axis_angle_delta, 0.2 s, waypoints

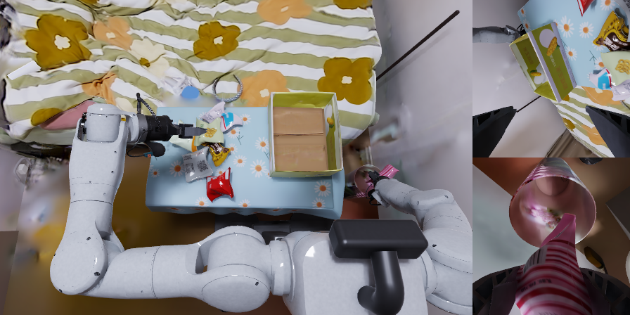R 291 -487 -206, 36 -36 -86, 71 70 0, 57. L 357 326 296, 20 -79 -58, 37 61 -70, 78. Camera 80 203 1061, 24 0 -97, 1 -100 0

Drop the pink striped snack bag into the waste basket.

right rotation: 0.44 0.90 -0.03 0.1; gripper: 5.5
left position: 0.0 0.0 0.0; gripper: 7.9
